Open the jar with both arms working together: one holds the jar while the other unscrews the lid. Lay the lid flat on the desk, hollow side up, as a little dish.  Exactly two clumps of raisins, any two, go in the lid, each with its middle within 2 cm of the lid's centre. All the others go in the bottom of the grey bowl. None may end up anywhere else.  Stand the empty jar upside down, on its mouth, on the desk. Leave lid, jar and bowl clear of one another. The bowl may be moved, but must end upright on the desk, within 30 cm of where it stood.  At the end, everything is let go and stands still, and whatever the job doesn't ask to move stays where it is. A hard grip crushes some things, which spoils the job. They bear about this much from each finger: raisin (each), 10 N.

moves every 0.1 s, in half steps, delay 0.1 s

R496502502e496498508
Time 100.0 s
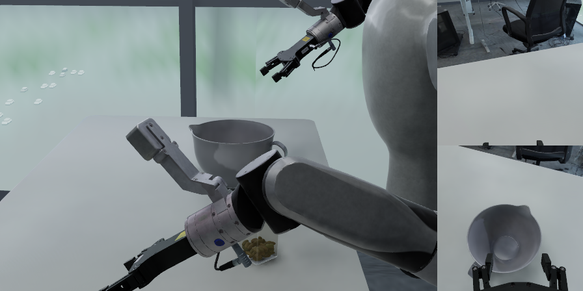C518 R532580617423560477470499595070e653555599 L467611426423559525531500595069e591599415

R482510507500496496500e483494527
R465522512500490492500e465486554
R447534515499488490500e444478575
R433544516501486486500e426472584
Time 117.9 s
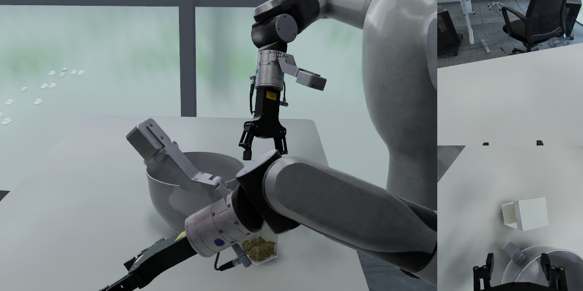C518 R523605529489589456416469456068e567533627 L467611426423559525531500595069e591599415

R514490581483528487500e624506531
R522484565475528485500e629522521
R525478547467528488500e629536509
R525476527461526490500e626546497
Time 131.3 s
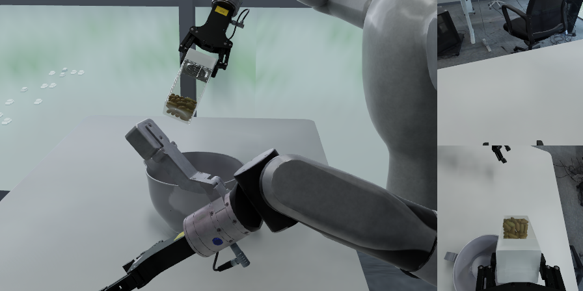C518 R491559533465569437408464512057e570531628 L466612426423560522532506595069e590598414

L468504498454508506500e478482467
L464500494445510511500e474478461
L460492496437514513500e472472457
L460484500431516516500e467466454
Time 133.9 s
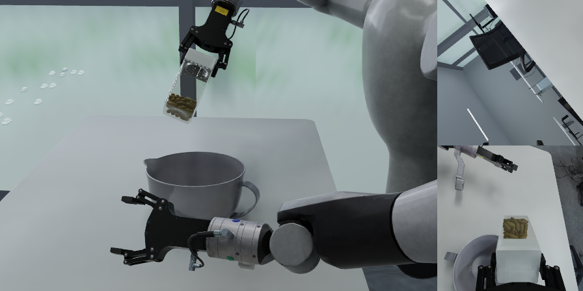C518 R491559533465569437408464512057e570531628 L464600454406501534480580444069e573562382

L479382589483536563500e451516521
L496370614476546573500e437512525
L521376633468556580500e426506532
L546402640462562582500e416494537
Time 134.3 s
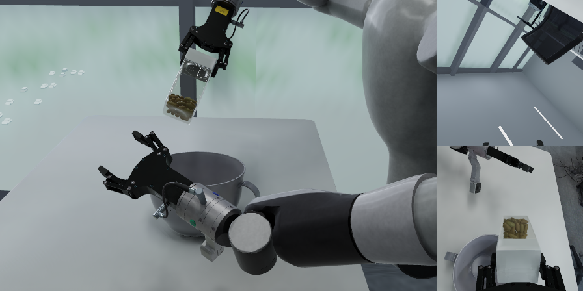C518 R491559533465569437408464512057e570531628 L464576475430468563431549448069e563564386

L561438631456562578500e412482539
L566474611450560573500e416470539
L556506581447554565500e426462536
L541524550451544553500e438460533
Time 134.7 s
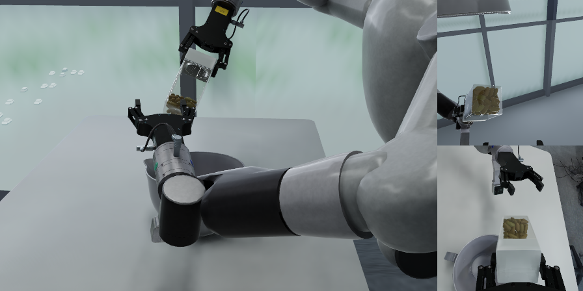C518 R491559533465569437408464512057e570531628 L479568500487472595402487483069e547560393

L523526527462532538500e453464527
L509518512477520521500e471478518
L500506504490508509500e488492509
hold
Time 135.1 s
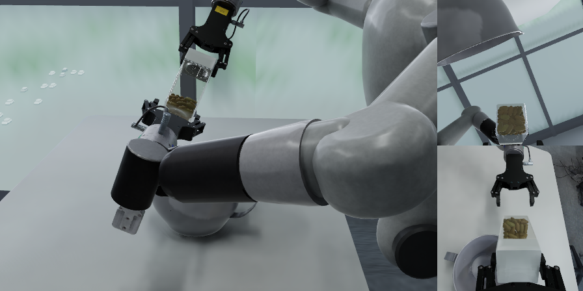C518 R491559533465569437408464512057e570531628 L483573505511495599407464509069e538555398

hold
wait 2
L503498524
L506498542
L510496540
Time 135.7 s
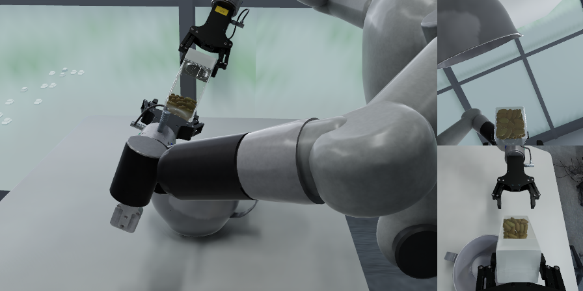C518 R491559533465569437408464512057e570531628 L483573508511496599407463509069e537555399

L508500532
L506500528
L507498526
L505500520
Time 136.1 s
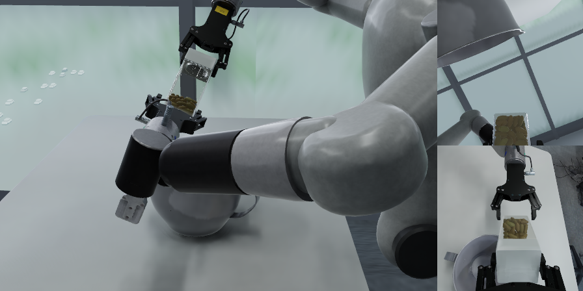C518 R491559533465569437408464512057e570531628 L484572514511496599407463509069e535555401

L505500516
L505500516
L505500512
L505500512
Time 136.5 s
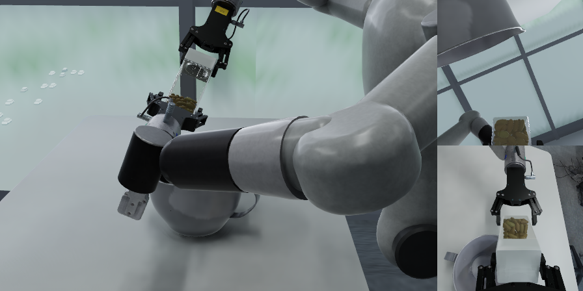C518 R491559533465569437408464512057e570531628 L484572517511496599407463509069e534556403

L505500514
L505500510
L504500504500500500460
L502500502500500500460
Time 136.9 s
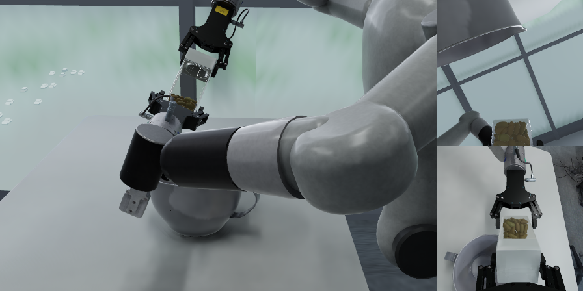C518 R491559533465569437408464512057e570531628 L485572519512496599408463509063e534556403

L502500502500500500460
L500500500500500500460
L500500500500500500460
hold
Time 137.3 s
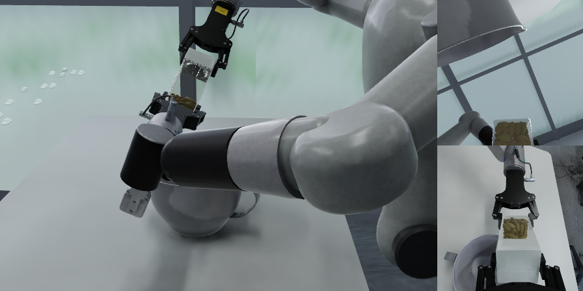C518 R491559533465569437408464512057e570531628 L485572519511496599408463509056e534556403

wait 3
R500502500513474527490
R500502500527446553490
R502500500533434562490
R500500500536430564490
R500500500536430566490
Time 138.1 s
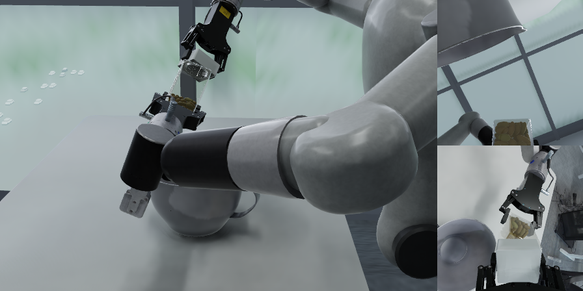C518 R491559533464568436433434467057e571531629 L485572519511496599408463509056e534556403

R500500500536430566490
R500500500534430566490
R498500498534428566490
R500500500525450547490
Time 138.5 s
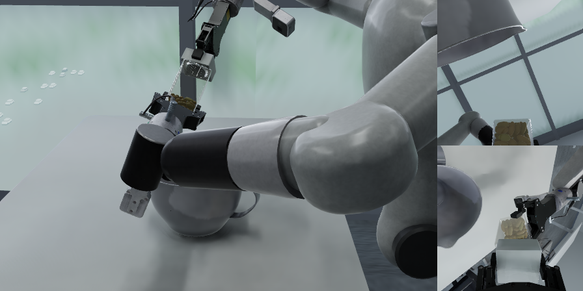C518 R491559533464567435501431428057e570531628 L485572519511496599407463509056e534556403

R500498502513472527490
R502498502511476523490
R502496504511476521490
R502496504511476521490
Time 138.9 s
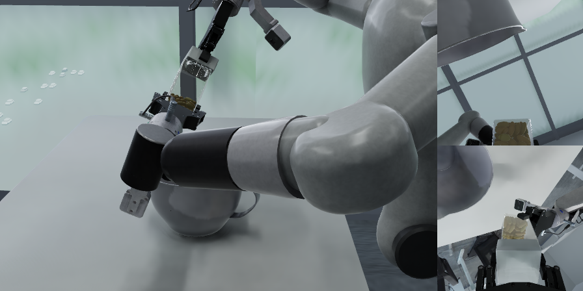C518 R492558534465567435535445424057e570532628 L485572519511496599407463509056e534556403

R500496502511476523490
R500498502511476523490
R502498502511476523490
R504492508507486512490
